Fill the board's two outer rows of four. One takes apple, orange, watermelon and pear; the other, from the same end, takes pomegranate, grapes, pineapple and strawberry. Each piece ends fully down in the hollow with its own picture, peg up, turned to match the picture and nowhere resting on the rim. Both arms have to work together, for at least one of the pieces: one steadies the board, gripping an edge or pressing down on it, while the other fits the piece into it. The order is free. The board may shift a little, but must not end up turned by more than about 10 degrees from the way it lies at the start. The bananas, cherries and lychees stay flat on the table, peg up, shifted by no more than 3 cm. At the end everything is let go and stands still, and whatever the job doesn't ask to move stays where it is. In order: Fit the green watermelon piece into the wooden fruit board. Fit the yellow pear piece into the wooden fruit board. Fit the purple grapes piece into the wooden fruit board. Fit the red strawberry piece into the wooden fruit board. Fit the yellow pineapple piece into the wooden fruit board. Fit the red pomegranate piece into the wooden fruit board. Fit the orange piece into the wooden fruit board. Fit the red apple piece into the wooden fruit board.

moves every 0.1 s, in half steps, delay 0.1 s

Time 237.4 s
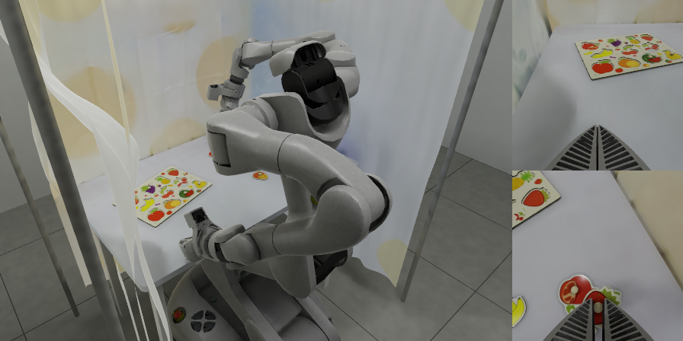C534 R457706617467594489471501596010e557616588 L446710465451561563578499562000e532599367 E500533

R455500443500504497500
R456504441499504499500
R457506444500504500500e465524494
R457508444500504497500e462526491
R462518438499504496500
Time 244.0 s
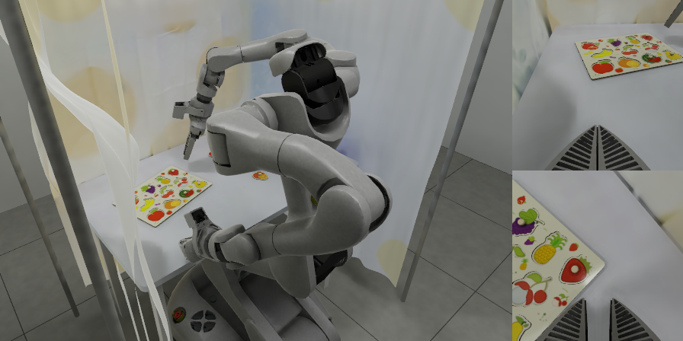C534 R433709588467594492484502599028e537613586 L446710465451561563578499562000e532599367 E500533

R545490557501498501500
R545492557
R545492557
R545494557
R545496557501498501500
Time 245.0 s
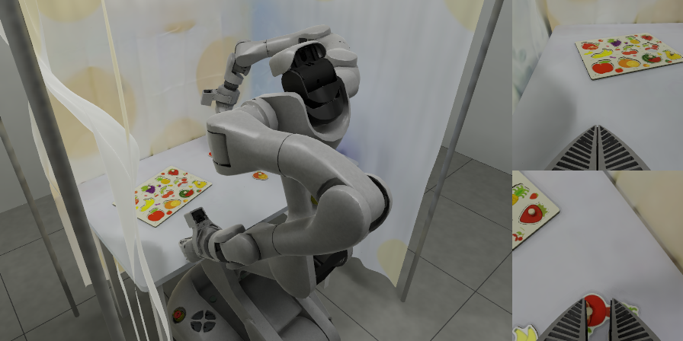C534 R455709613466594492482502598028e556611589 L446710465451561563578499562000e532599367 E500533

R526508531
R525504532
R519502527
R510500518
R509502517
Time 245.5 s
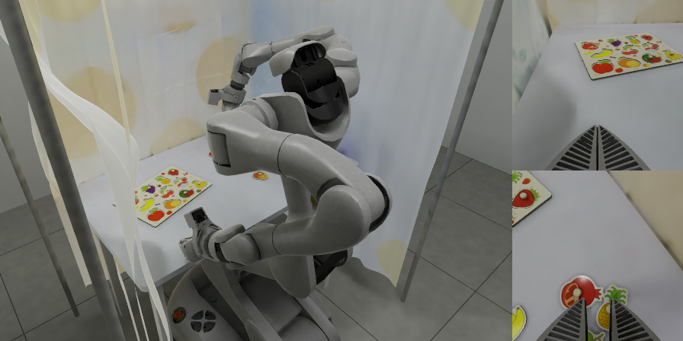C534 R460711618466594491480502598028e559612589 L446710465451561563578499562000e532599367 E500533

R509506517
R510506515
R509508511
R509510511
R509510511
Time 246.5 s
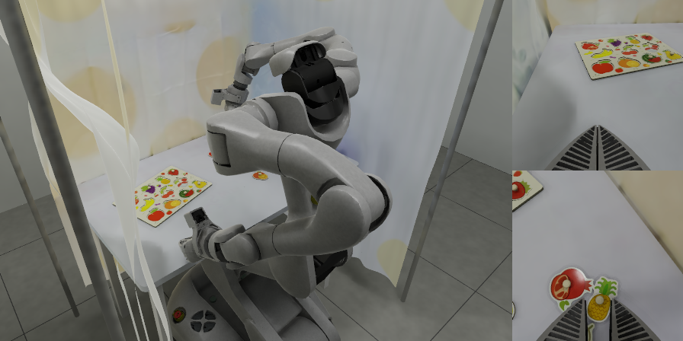C534 R462712622466594492480502598028e560613588 L446710465451561563578499562000e532599367 E500533

R504504504
R503504503
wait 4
R493508499
R486516497
R486512497
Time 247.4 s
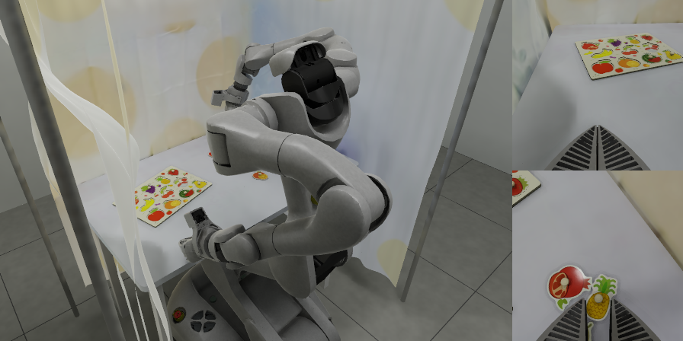C534 R462715622467594492480502598028e559614588 L446710465451561563578499562000e532599367 E500533

R487508499
R487508499
R489510497
R489508497
R490508499
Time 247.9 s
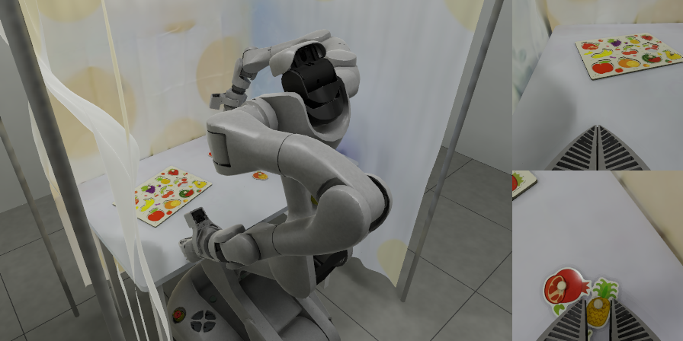C534 R460718622467594492480502598028e557615588 L446710465451561563578499562000e532599367 E500533

R491508497
R494506497
R493504499500500500496
R494502500
R496500499
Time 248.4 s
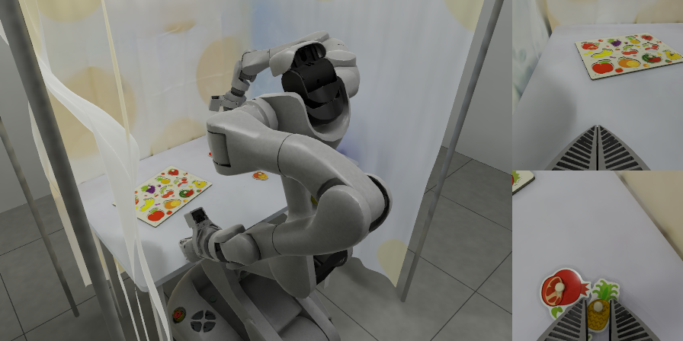C534 R460719622467594492480501598024e557616588 L446710465451561563578499562000e532599367 E500533

hold
hold
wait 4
R497500500500500500483
R497500500500500500483
hold
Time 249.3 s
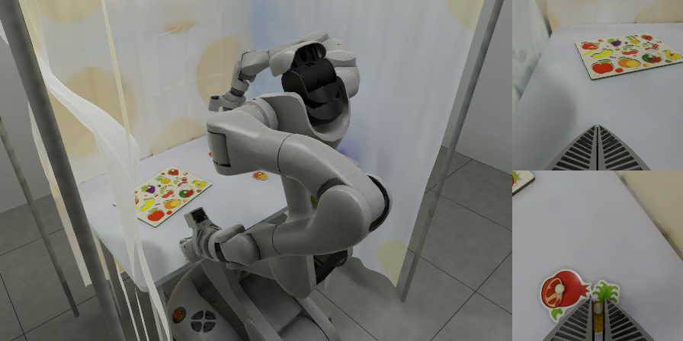C534 R459719621467594492480501598010e556616588 L446710465451561563578499562000e532599367 E500533

hold
R500496500
R500492500
R500484500
R501474501
R491460489
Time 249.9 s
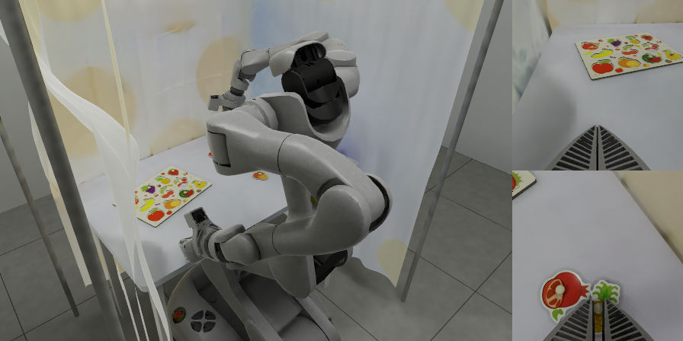C534 R459717621467594492480501598010e556615588 L446710465451561563578499562000e532599367 E500533

R481450476500504500500
R468456467501508501500
R464468457501510499500
R464480448501508499500
R461484446501508499500e472512498
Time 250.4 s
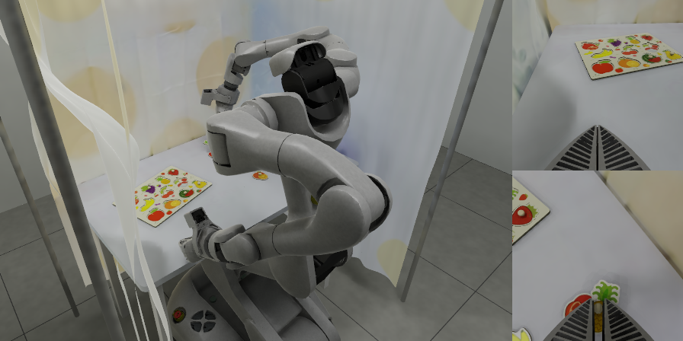C534 R450707612465594494487501599010e553613588 L446710465451561563578499562000e532599367 E500533

R465494444500508497500e467518496
R471506438499508496500
R466504440500508497500
R464504440500508497500
R464506440500508497500
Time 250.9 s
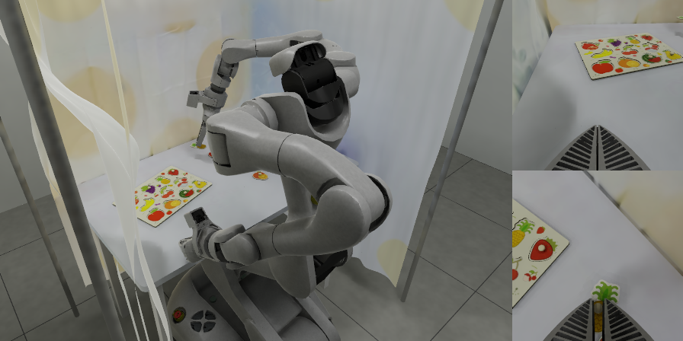C534 R438705596465594498496501600010e543616587 L446710465451561563578499562000e532599367 E500533

R464506443500508497500
R464508443500508497500
R462508441499508499500e459498488
R461510443499508499500e459494488
R450498451503508500500
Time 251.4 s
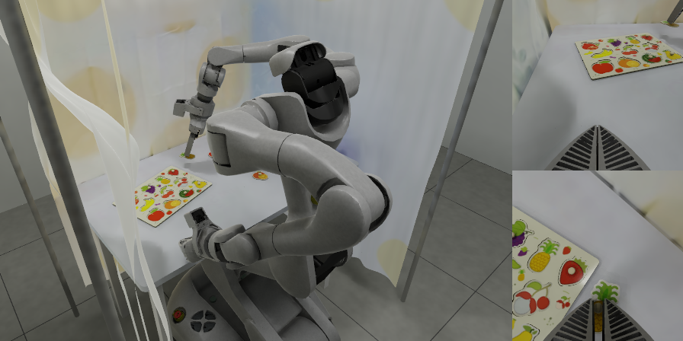C534 R430707583466594499504502600010e533619583 L446710465451561563578499562000e532599367 E500533

R451502447503508500500
R455510446501508501500
R459518444500508500500
R461520446500508500500
R475514465
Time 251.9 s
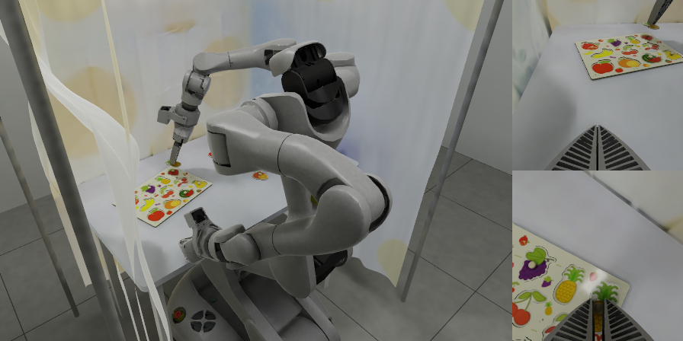C534 R418708570466594503512501599010e523620579 L446710465451561563578499562000e532599367 E500533

R481516471500504500500
R481518473
R481518471500504497500
R485516478
R488516483
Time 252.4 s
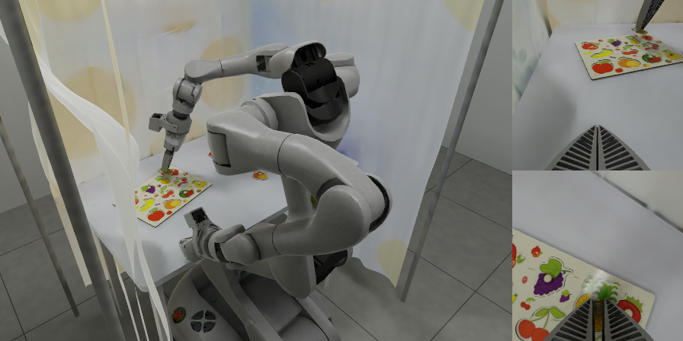C534 R413711563466594504516502599010e517623574 L446710465451561563578499562000e532599367 E500533

R493518490500502500500
R496518496
R497516497
R497514497e496494499
R497512497e497492500
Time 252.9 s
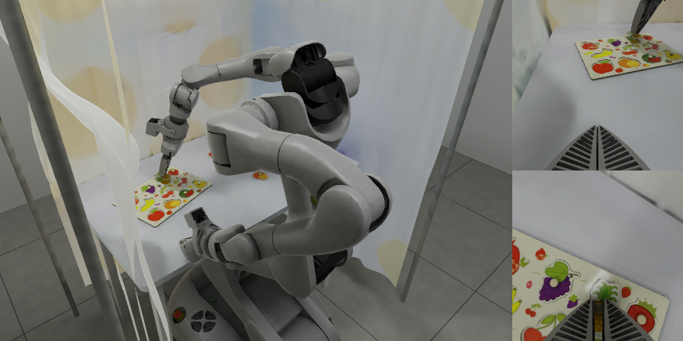C534 R413716561467594504517502599010e516624573 L446710465451561563578499562000e532599367 E500533

R491502497
R494504497
R497504500
hold
hold
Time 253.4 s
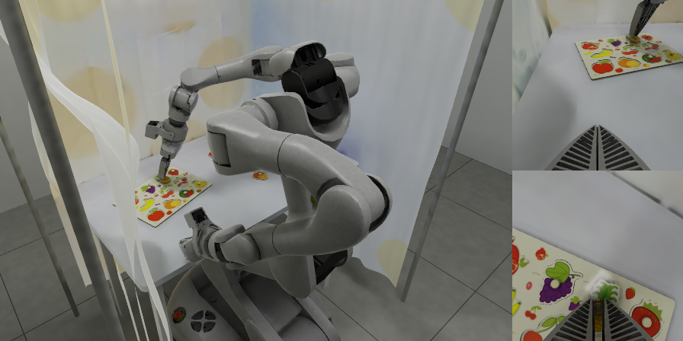C534 R411716560466594504517502599010e515624572 L446710465451561563578499562000e532599367 E500533

hold
hold
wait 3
R500504500
R499510501
R500510500
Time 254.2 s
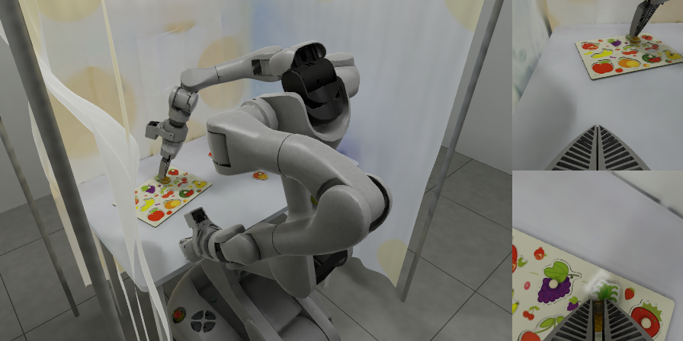C534 R411717561466594504516501599010e515624572 L446710465451561563578499562000e532599367 E500533

R501508499
R501508499
R501508499
R501508499
R501506499
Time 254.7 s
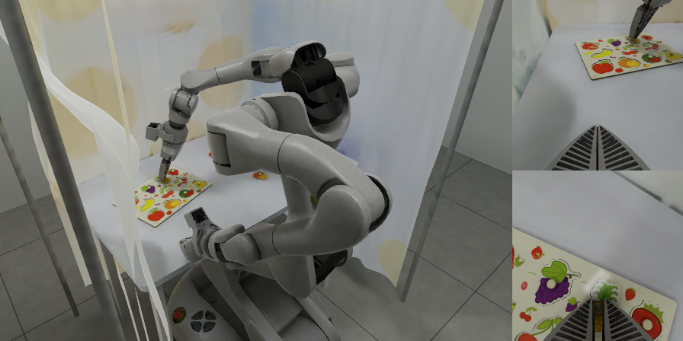C534 R411718561466594504516501599010e515625572 L446710465451561563578499562000e532599367 E500533

R501504499
hold
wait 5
R500500500500502500520
R500500500500502500520
R501498499500500500513
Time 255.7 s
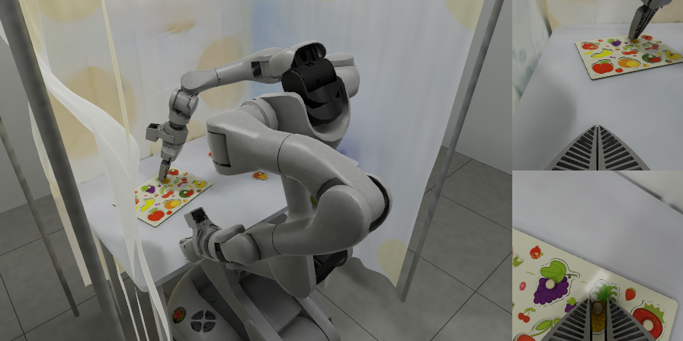C534 R411719561466594505517501599027e515625572 L446710465451561563578499562000e532599367 E500533

R500494497
R500482500
R500472503
R513460518501504501500
R527456532501506501500
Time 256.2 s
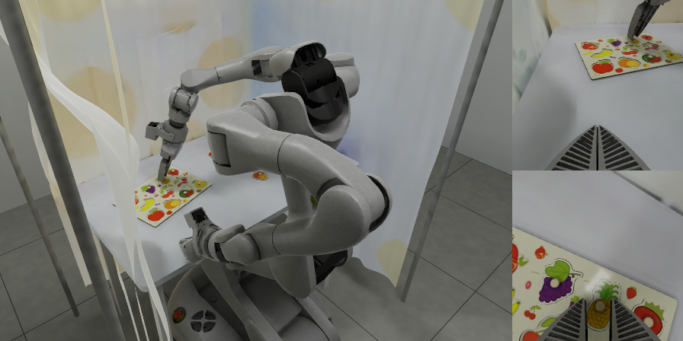C534 R413715560467594504517502598028e517623574 L446710465451561563578499562000e532599367 E500533

R539464546501510504500
R546472553501510504500
R551482554501510504500e567478540
R549484556501512504500e567476537
R549482556502512507500
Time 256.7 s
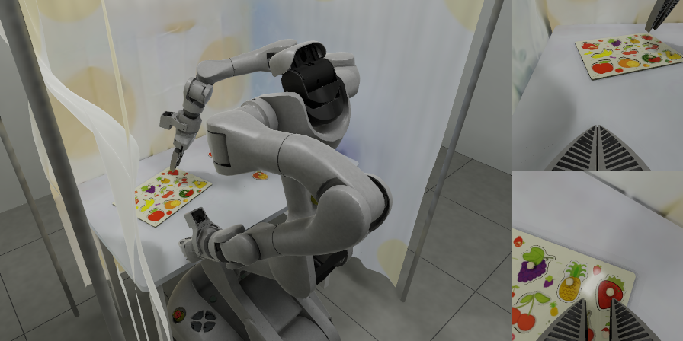C534 R426709572464593508526502597028e532620582 L446710465451561563578499562000e532599367 E500533

R551486557503512506500
R552494558501512504500
R553496557501510504500
R555498556501510504500
R555500553501512504500
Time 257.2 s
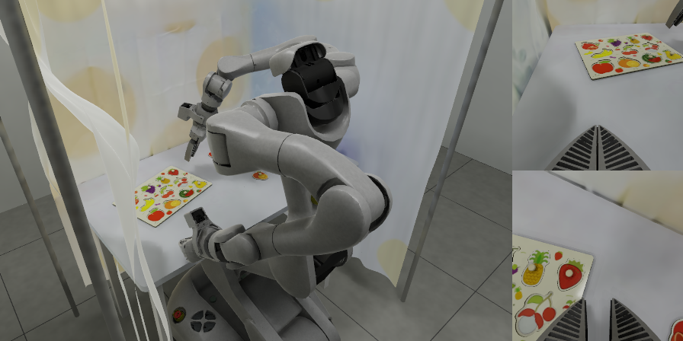C534 R439708585461591513534501594028e549619587 L446710465451561563578499562000e532599367 E500533

R555502553501512504500
R553504554503510503500e561492503
R553506554501510501500e559492502
R545496554501512504500
R529496536501508504500
